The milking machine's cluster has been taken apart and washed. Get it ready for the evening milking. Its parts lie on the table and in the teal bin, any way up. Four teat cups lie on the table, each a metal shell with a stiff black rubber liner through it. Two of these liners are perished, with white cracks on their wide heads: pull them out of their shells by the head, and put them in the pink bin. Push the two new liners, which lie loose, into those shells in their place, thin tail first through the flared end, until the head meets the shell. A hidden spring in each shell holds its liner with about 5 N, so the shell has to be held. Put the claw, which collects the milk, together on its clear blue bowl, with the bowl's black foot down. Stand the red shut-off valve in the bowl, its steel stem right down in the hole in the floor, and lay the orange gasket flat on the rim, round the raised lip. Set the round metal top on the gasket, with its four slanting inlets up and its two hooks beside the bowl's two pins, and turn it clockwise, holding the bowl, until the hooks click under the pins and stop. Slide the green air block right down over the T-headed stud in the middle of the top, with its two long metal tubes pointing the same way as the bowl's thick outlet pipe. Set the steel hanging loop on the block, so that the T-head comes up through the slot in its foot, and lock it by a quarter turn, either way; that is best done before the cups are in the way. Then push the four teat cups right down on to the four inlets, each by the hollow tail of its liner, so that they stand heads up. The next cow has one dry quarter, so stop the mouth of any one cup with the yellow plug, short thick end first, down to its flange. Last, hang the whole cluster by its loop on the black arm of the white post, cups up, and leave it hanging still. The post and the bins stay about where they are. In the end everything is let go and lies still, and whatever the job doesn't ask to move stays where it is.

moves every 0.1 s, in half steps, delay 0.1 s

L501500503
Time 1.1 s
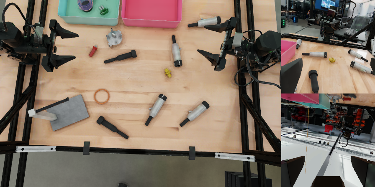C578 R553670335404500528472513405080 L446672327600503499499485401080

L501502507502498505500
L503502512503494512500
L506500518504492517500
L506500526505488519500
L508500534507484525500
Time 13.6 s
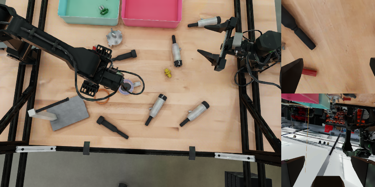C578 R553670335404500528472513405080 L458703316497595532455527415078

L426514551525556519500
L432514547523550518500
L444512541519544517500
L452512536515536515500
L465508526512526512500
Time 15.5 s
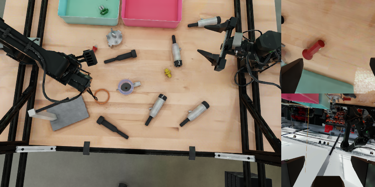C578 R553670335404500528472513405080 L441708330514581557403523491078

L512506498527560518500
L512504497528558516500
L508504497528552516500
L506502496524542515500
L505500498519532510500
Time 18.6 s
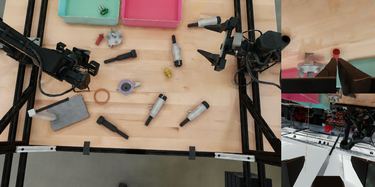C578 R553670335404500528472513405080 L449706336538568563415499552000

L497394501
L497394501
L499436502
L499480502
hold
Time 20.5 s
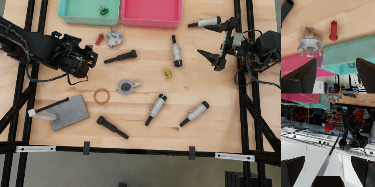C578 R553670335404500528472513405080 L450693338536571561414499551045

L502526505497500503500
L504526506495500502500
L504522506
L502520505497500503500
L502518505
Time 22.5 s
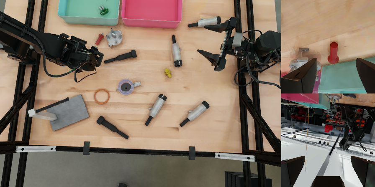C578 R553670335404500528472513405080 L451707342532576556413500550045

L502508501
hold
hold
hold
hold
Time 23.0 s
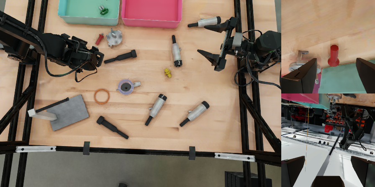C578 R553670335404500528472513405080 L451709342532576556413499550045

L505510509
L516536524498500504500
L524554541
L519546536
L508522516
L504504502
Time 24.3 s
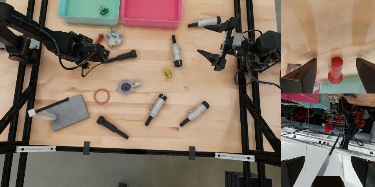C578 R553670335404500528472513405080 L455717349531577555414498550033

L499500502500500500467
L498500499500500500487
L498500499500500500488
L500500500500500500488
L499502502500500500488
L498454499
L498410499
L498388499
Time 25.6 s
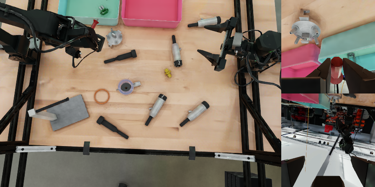C578 R553670335404500528472513405080 L455685349531578555414499550012

L499434502
L500478500
hold
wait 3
L503504499498500499490
L508512492491496496490
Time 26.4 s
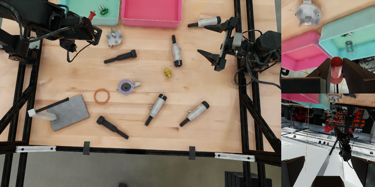C578 R553670335404500528472513405080 L455674349531578555414499550012

L516526483480492491490
L524538473470488489490
L532546466461484486490
L537552459451480482490
L540554452445476481490
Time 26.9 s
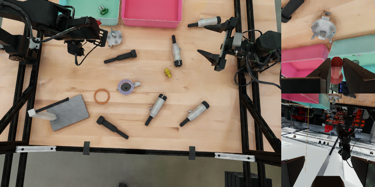C578 R553670335404500528472513405080 L460682343533586540409517539012

L545554445440474483490
L547552440435472484490
L545546439431472484490
L544540438427474487490
L541530439428476491490
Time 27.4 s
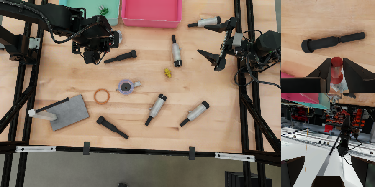C578 R553670335404500528472513405080 L471695330541591500409541498012

L536522441428478496490
L530514445429480498490
L523508451432482502490
L516502457438486504490
L511496463444490505490
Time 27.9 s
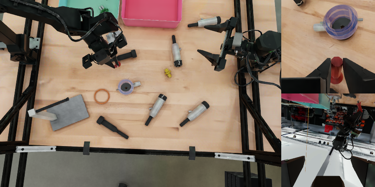C578 R553670335404500528472513405080 L479699316548575454415526454012

L508494471448494504490
L504492476456496505490
L500492480465498505490
L499494487474500504490
L499496493486500503490
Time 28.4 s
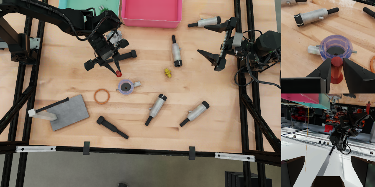C578 R553670335404500528472513405080 L480698311548558434417506444012

hold
hold
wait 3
L510504487
L530518459497500497490
L546526433495500496490
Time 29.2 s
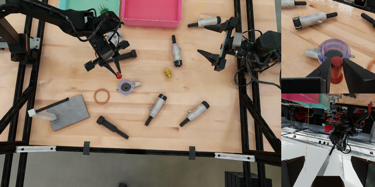C578 R553670335404500528472513405080 L482699307548554431417503444012

L538522440495500496490
L516516472
L515518476
L504514484
L497512503
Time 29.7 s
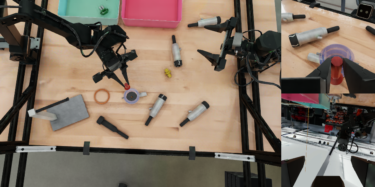C578 R553670335404500528472513405080 L488699298550549429417506445012

L495514502
L495514502
L495514502
L497514503
L497514501
L496512500
L497514501
L495514502
L495514502
L497514503
L495516502
L496520500
L496522500
L495524502
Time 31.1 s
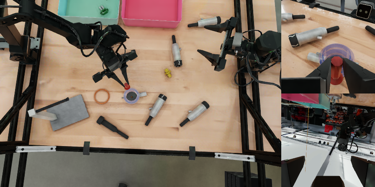C578 R553670335404500528472513405080 L488699298550549429416506445012

L500500500500500500490
L500500500
L497506501
L497508503
L497506503
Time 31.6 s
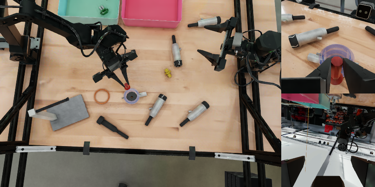C578 R553670335404500528472513405080 L488699298550548428416506446012

L497504501
L497504501
L497502501
L497502501
L497504501
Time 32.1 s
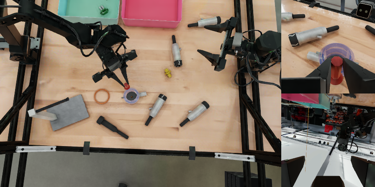C578 R553670335404500528472513405080 L487699299550550429417506445012

L499504502
L499508502
L500512500
L500514500
L498516499
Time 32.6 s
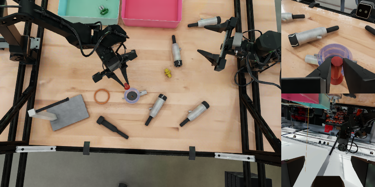C578 R553670335404500528472513405080 L488699298550549429416506445012

L497518501
L497518503
L497514503
L496516500
L496516500
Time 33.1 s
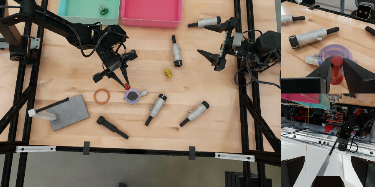C578 R553670335404500528472513405080 L488699298551548428416507446012

L497514503
L495516502
L497514503
L497514503
L497514501
L496500505
L493486506
L494490508
L493494506
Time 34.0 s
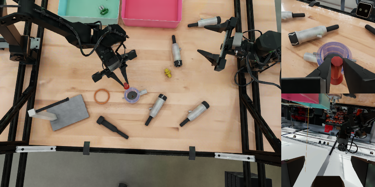C578 R553670335404500528472513405080 L487699299550550429417505445012

L495496507
L494494508
L494496508
L495496507
L497496503
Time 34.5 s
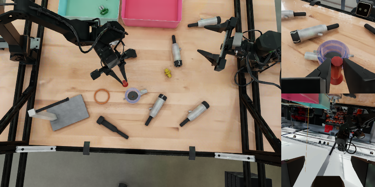C578 R553670335404500528472513405080 L486697301550551430417505444012

hold
hold
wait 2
L500486500497500501490
L500472500494500504490
L505464493
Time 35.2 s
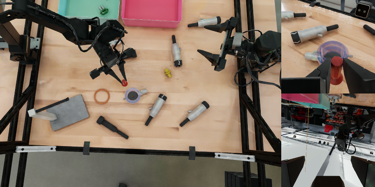C578 R553670335404500528472513405080 L486696301550550429417504445012

L507468490
L511478483
L516484478
L514492482
L513498484
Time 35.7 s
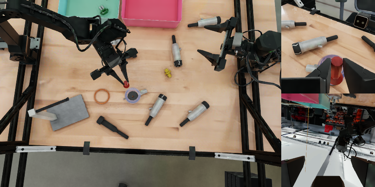C578 R553670335404500528472513405080 L488689298549550428417502445012

L515500480
L515502480
L515506480
L515510480
L513510486
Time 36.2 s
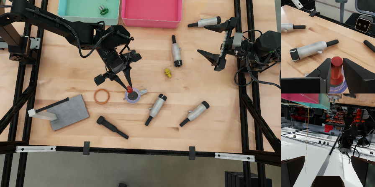C578 R553670335404500528472513405080 L491690293549550429417502445012

L508514491
L508518492
L507520494
L503516497
L501514498
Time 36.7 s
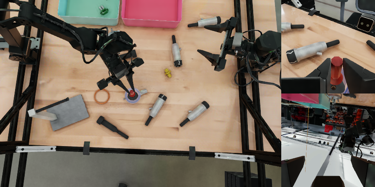C578 R553670335404500528472513405080 L493694291549550428417503445012

L501516498
L500518500
L500516500
L500514500
L500512500
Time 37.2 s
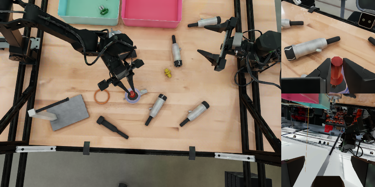C578 R553670335404500528472513405080 L493697291549550429417503445012

L500510500
L502510501
L501512498
L500512500
L498514499
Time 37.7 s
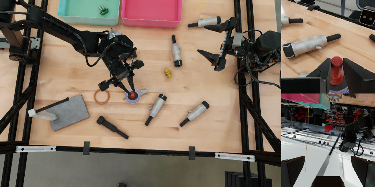C578 R553670335404500528472513405080 L493699291549550429417503445012

L498512499
L502512501
L502510501
L500512500
L499510502
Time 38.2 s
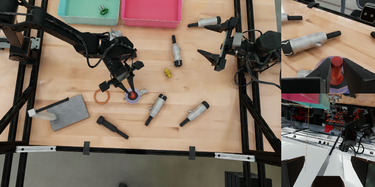C578 R553670335404500528472513405080 L493702291549550429417503445012

L500506500
hold
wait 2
L500504500
L500508500
L500508500
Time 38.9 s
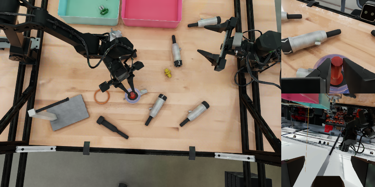C578 R553670335404500528472513405080 L493703291549550429417502445012

L502510501
L500512500
L499512502
L499510502
L500510500
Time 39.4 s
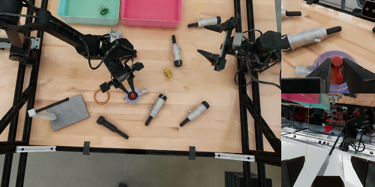C578 R553670335404500528472513405080 L493705291549550429417502445012

L500510500
L500508500
L500510500
L500500500
L500500500
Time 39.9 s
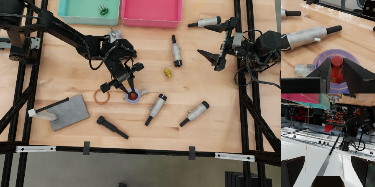C578 R553670335404500528472513405080 L494706290549549428417502445012

hold
hold
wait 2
L499502502500500500514
L498502499500500500507
hold
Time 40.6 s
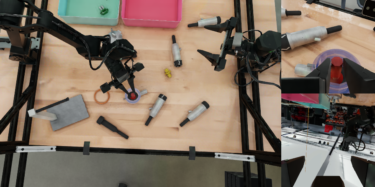C578 R553670335404500528472513405080 L494706290549549428417503444017

hold
hold
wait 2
L479476530
L457450560
L470444546501500498540
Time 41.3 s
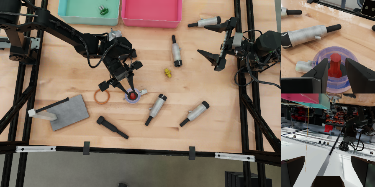C578 R553670335404500528472513405080 L491704294549550429417502444019

L492452514501502498540
L501446498499502497540
L498438499498500499529
L500456500499500497517
L501482498501500498506
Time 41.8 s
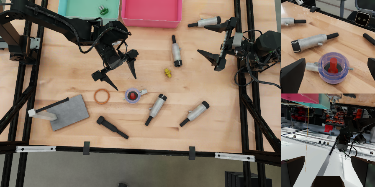C578 R553670335404500528472513405080 L488690298549550429417502444078

L502494501
L502496501
L502494501
L500496500
L502496501
hold
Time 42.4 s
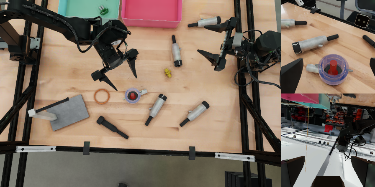C578 R553670335404500528472513405080 L488690298549550429417503444078

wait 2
L503500499499500502500
L508502497498496510500
L517508496498490521500
L525510493498484530500
L528516490499480539500
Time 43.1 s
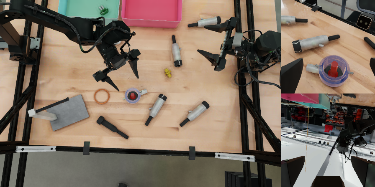C578 R553670335404500528472513405080 L491691297548554430419495441078

L533518490501474544500
L530520486501470548500
L530520486504466552500
L524520484505462554500
L519518486510458554500
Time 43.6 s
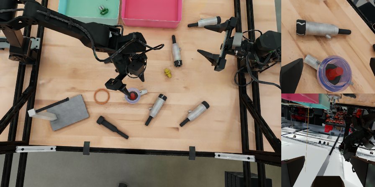C578 R553670335404500528472513405080 L497696294538573443444469423078

L513520486512458553500
L505518487515456552500
L498516490519456547500
L492514494523456542500
L489508495524458536500
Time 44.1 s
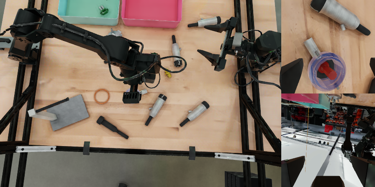C578 R553670335404500528472513405080 L498700292518592467492467406078

L484504496525460532500
L481504499526464526500
L482500501524466521500
L483500504522472516500
L488496503519478510500
